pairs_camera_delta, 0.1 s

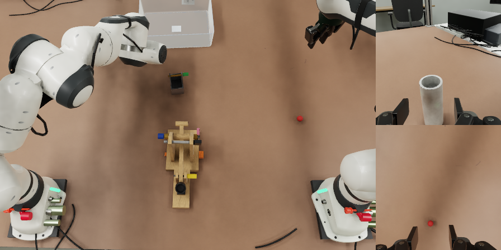R 428 -275 1030, 1 42 91, 90 -39 18, 44. L -377 -361 1346, -80 -25 54, 49 -79 36, 60. Camera 1154, -1 -42 -91

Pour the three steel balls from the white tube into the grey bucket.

R: position x=+0 y=+0 z=+0 grip=+1 | L: position x=-4 y=+1 z=+5 rotation rx=-0.2 ry=+0.1 rz=+0.1 grip=-1
